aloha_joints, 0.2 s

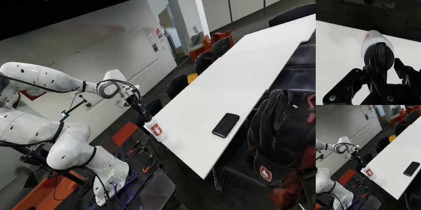R joints -18 -24 32 -159 17 137 -9, 359 78 278, -1 0 -100, -12 99 0, 38. Camera 198 -602 615, 36 82 -44, 68 -56 -48
[-0.308, -0.415, 0.557, -2.771, 0.304, 2.388, -0.150, 0.45]

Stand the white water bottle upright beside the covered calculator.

[-0.324, -0.378, 0.565, -2.762, 0.285, 2.424, -0.149, 0.01]
